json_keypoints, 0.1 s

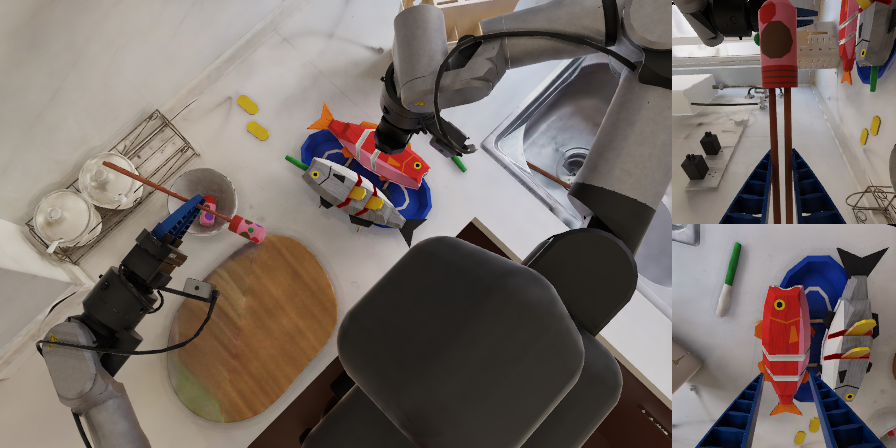R 320 -286 335, 3 0 -100, -25 97 -1, 45. L 449 41 404, 14 -99 2, 2 -2 -100, 17. Camera 141 30 1240, 15 -15 -98, -70 -71 0
{"right": {"points": [316.4, -286.3, 454.5, 328.2, -317.6, 334.7, 311.7, -255.0, 334.3]}, "left": {"points": [432.9, 160.1, 401.6, 449.7, 40.9, 385.4, 449.0, 41.6, 422.7]}}

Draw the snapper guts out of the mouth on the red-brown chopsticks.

{"right": {"points": [316.2, -286.3, 454.2, 328.0, -317.4, 334.5, 311.7, -255.0, 334.1]}, "left": {"points": [430.7, 159.2, 400.6, 446.7, 40.0, 388.2, 446.3, 40.6, 417.9]}}
